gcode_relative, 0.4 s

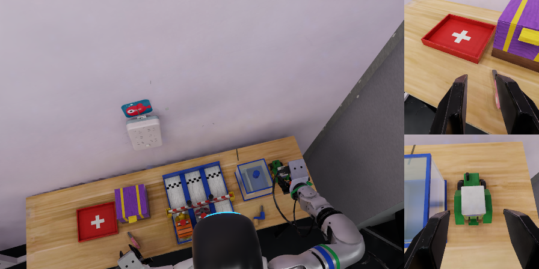R 331 -255 89, 70 12 -71, 17 -98 0, 54. L 121 270 78, 74 53 -41, 58 -81 0, 27. Camera -32 31 1159, 44 -1 -90, -5 -100 -1

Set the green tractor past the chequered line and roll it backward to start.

T1 G91 G1 X12.4 Y4.4 Z-9.1 A0.0 B-0.1 C0.4 S52.7
T2 G91 G1 X0.0 Y0.0 Z0.0 A0.0 B0.0 C0.0 S26.6
